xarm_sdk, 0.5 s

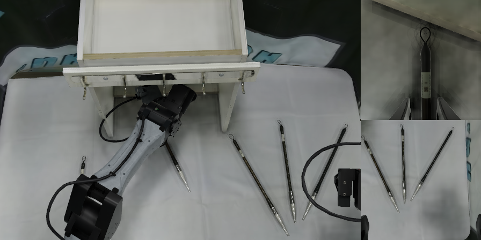R 275 -346 302, 45 0 -89, 0 -100 0, 98. L 528 72 14, 44 22 -87, 43 -90 -2, 26. Camera 79 3 1058, 39 0 -92, -1 -100 0
right.set_servo_cartesian([274.6, -346.0, 302.1, -179.8, -26.9, -0.2])
right.set_gripper_position(850)
left.set_servo_cartesian([527.8, 71.9, 14.3, -178.9, -29.7, 24.7])
left.set_gripper_position(224)

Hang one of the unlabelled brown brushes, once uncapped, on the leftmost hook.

right.set_servo_cartesian([276.2, -331.4, 297.7, -178.0, -28.0, 0.9])
right.set_gripper_position(844)
left.set_servo_cartesian([527.0, 71.5, 7.3, -178.9, -28.9, 24.2])
left.set_gripper_position(190)
